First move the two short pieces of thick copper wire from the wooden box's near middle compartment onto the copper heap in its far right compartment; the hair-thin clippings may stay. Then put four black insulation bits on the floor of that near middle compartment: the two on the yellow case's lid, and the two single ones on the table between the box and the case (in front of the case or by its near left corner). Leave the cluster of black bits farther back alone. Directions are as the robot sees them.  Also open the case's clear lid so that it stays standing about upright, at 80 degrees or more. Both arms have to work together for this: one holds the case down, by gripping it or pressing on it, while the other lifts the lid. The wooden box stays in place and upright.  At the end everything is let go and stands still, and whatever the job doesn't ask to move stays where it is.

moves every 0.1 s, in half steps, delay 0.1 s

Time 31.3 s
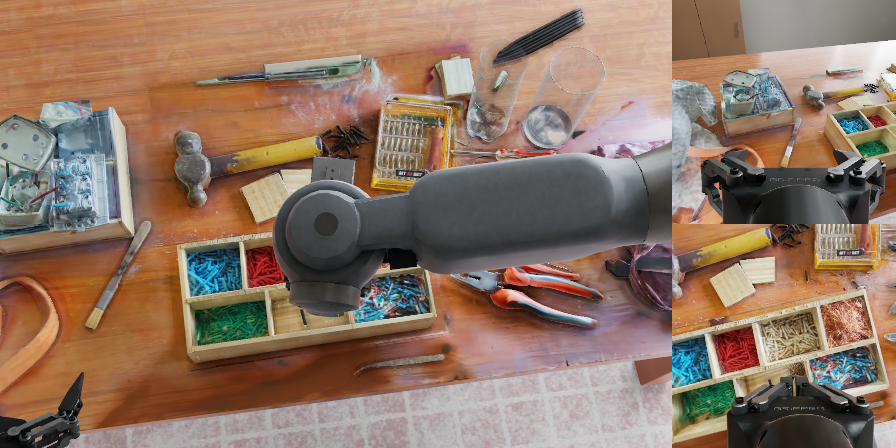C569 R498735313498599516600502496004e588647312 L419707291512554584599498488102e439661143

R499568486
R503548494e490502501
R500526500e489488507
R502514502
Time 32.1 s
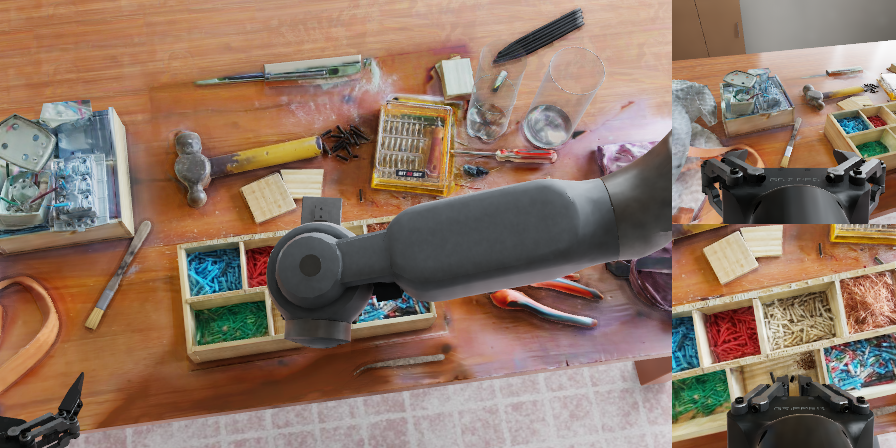C569 R498745312499599515600501496012e585649312 L419707291512554584599498488102e439661143

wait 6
R500482500
R502460500
R502436518500498500500
R509426537500496500500
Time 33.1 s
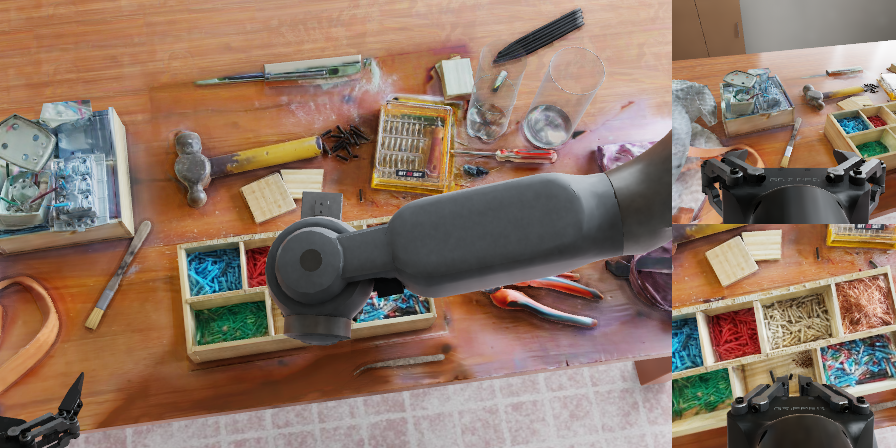C569 R499739312500599514600501497012e586646313 L419707291512554584599498488102e439661143

R516444572502494502500
R524466592502494502500
R533486605502498500500
R533494609502498500500
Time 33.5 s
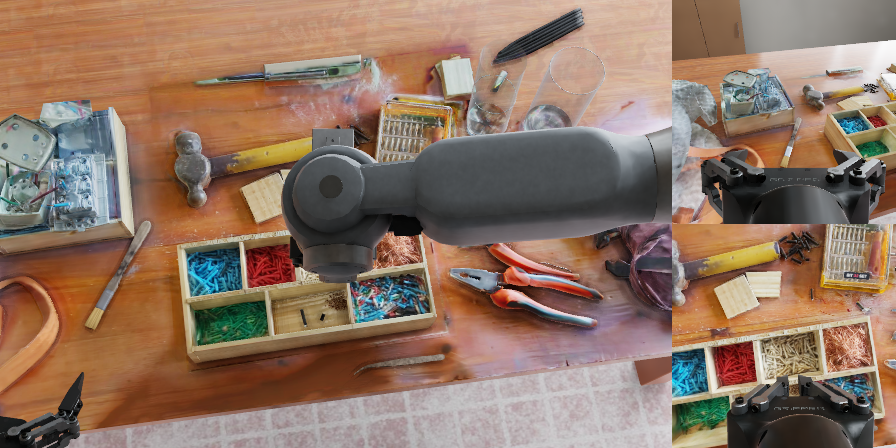C569 R503731331498599515600502503012e591640313 L419707291512554584599498488102e439661143

R533512605500496500500
R534524601
R529538583502500498500
R525550562e497532494
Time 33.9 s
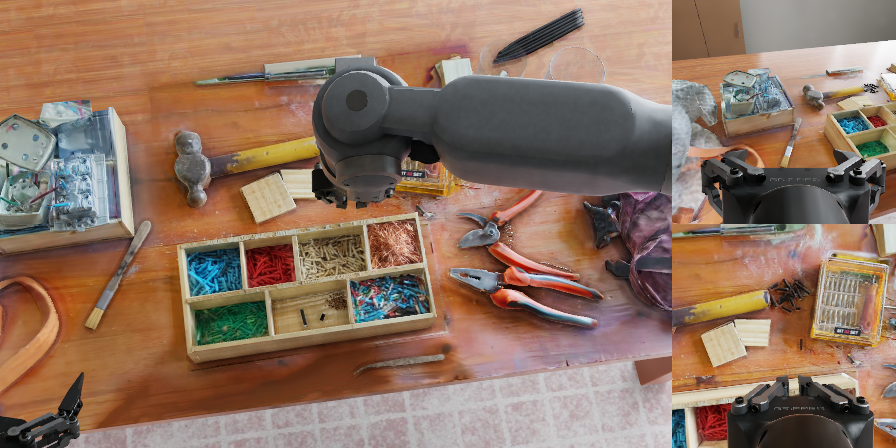C569 R508735348497599515600502505012e593640313 L419707291512554584599498488102e439661143

R515546533e497536492
R506536519
R499516510
R500504502
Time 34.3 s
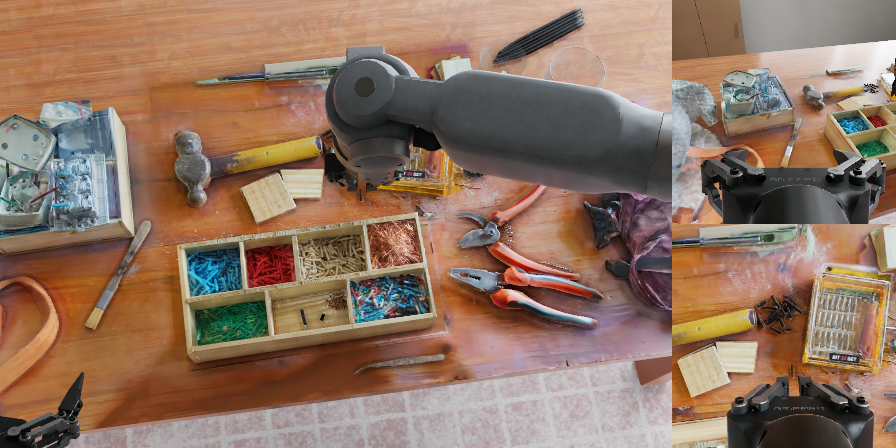C569 R511743353498599515600501504012e593644312 L419707291512554584599498488102e439661143

R498500500
hold
R498514500
R498528502500498500500
R500532500
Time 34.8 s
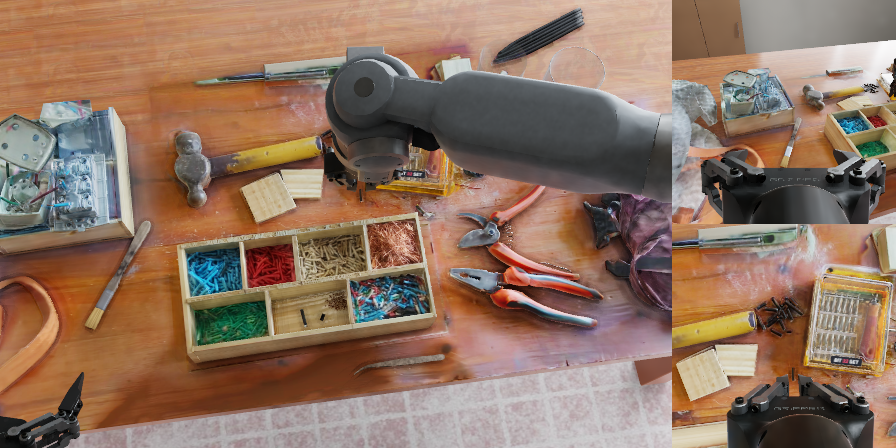C569 R510745354498599516600501505012e592645312 L419707291512554584599498488102e439661143

R502528500
R500520500
R500516500
R498508500500498500488
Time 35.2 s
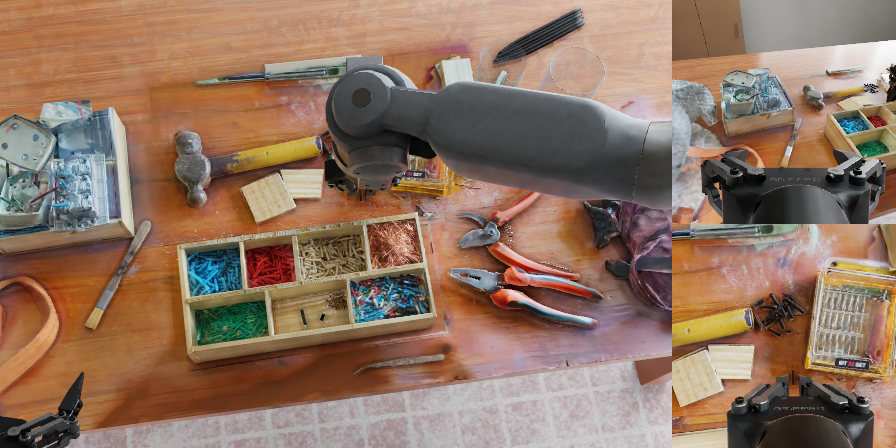C569 R510749354498599515600501505012e591646311 L419707291512554584599498488102e439661143

R500504498500498500488
R500502498498498500494
hold
hold
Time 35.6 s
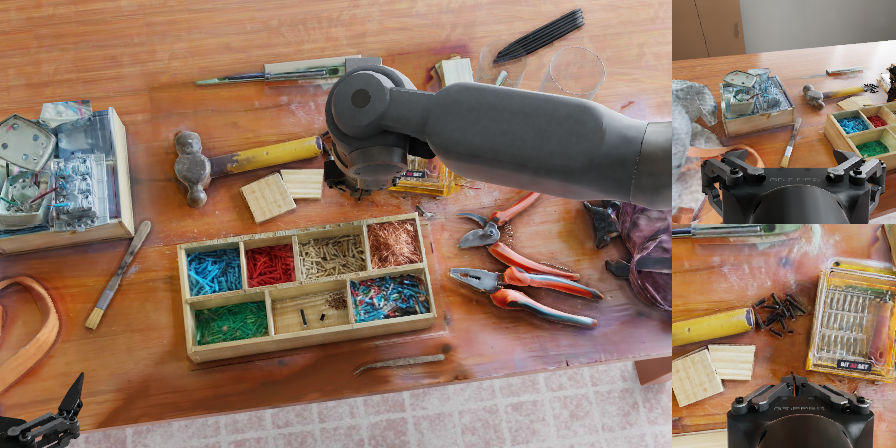C569 R510749354498599515600501506003e591647311 L419707291512554584599498488102e439661143

hold
R500490498
R500478498
R500450500e514490499
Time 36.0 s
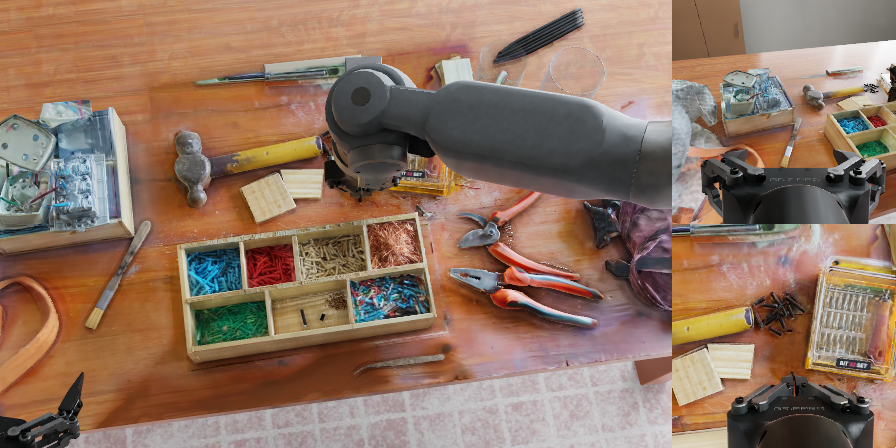C569 R510748353498599514600501506003e591646311 L419707291512554584599498488102e439661143

R500428502e518482500
R494450503
R494480503
hold
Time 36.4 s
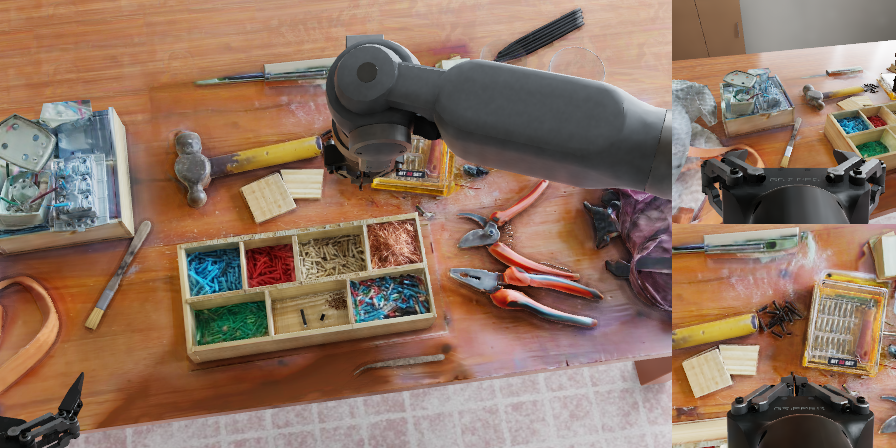C569 R510739354498599515600501506003e593643312 L419707291512554584599498488102e439661143

hold
R498478496
R497460494
R484446477
R474448454
